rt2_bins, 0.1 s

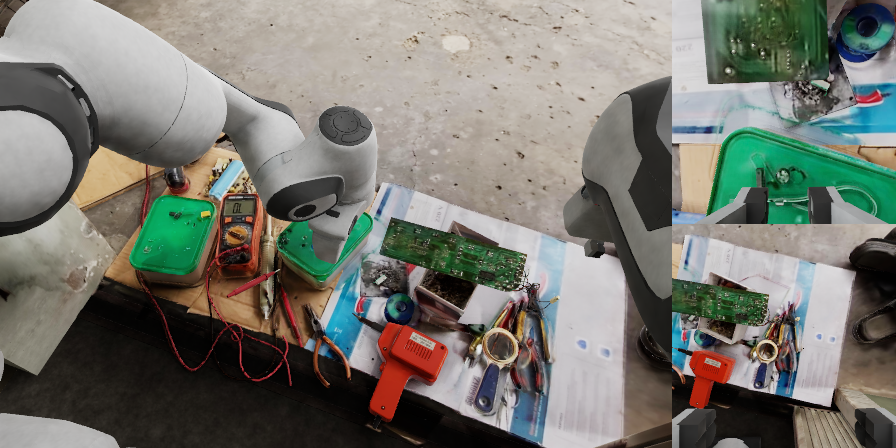R 323 -399 370, -1 3 -100, -3 -100 -3, 78. L 479 -49 123, 12 -2 -99, -96 24 -13, 22. Camera 6 -100 840, 54 8 -83, 15 -99 0

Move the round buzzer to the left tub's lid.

0 128 128 128 128 128 128 0 129 129 126 128 128 128 177
